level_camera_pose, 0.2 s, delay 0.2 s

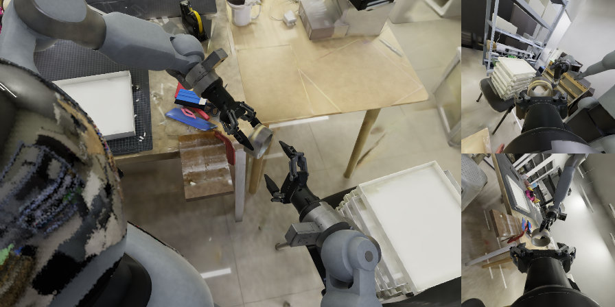R 99 743 437, -41 24 88, 28 -89 37, 102. L 72 761 496, 66 38 -65, -47 -46 -75, 82. Camera 950, 0 86 52, 100 0 0
R525686359459524588528411537102 L518690374566538435453454425082

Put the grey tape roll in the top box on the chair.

R522687365459524588528411537102 L518690374566538435453454425041
